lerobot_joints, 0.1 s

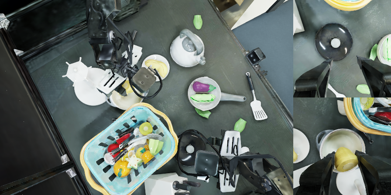R joints -28 -3 29 15 44 -60, 138 -107 119, -1 38 -92, 91 38 15, 33. L joints -3 -18 44 21 45 -72, 32 169 113, 22 -35 -91, -58 -80 17, 43. Camera 162 39 759, -9 -15 -99, -86 50 0
{"right_j1.pos": -27.6, "right_j2.pos": -3.4, "right_j3.pos": 29.4, "right_j4.pos": 15.1, "right_j5.pos": 44.2, "right_j6.pos": -60.1, "right_grip.pos": 56, "left_j1.pos": -3.4, "left_j2.pos": -17.9, "left_j3.pos": 44.4, "left_j4.pos": 20.8, "left_j5.pos": 44.5, "left_j6.pos": -72.4, "left_grip.pos": 72}

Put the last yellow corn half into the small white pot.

{"right_j1.pos": -28.8, "right_j2.pos": -1.8, "right_j3.pos": 35.0, "right_j4.pos": 17.9, "right_j5.pos": 36.8, "right_j6.pos": -68.5, "right_grip.pos": 0, "left_j1.pos": -5.0, "left_j2.pos": -13.7, "left_j3.pos": 40.0, "left_j4.pos": 22.1, "left_j5.pos": 51.1, "left_j6.pos": -77.9, "left_grip.pos": 71}
